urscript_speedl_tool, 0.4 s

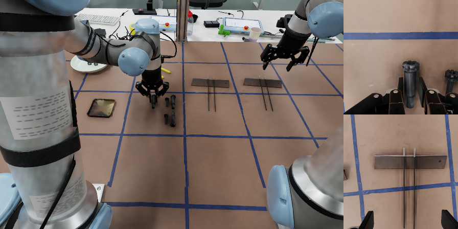R 417 448 625, 1 99 12, 99 0 -11, 89. L -74 570 577, 0 100 0, 100 0 -1, 23. Camera 591, 1 76 65, 100 -1 0

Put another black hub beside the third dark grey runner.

speedl(in_tool([0.000, 0.000, 0.000, 0.00, 0.00, 0.00]), a=5) # right
rq_move(0) # right
speedl(in_tool([-0.004, -0.086, -0.172, 0.00, 0.00, 0.00]), a=5) # left
rq_move(185) # left
